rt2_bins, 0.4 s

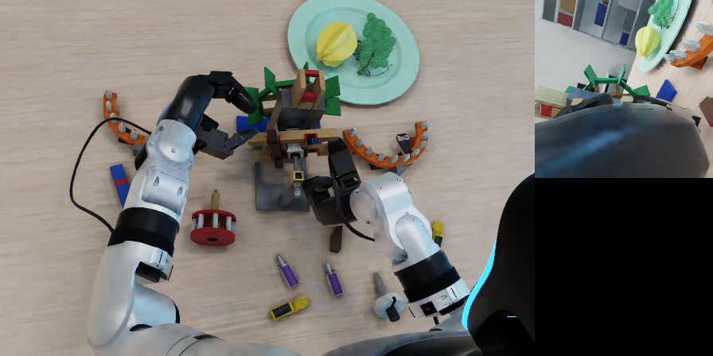R 346 -30 86, 99 11 -7, -3 -32 -95, 22, tips -33 71 132, -34 98 125, -59 42 53. L 356 100 140, -1 -98 -20, 100 -1 2, 24, tips 25 68 118, 25 99 120, 54 44 49. Camera 6 210 728, 41 -20 -89, -6 -98 19

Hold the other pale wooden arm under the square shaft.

0 123 127 128 128 127 128 175 128 127 128 128 129 128 128 128 128 128 133 131 135 119 123 210 128 128 128 128 128 128 128 128 128
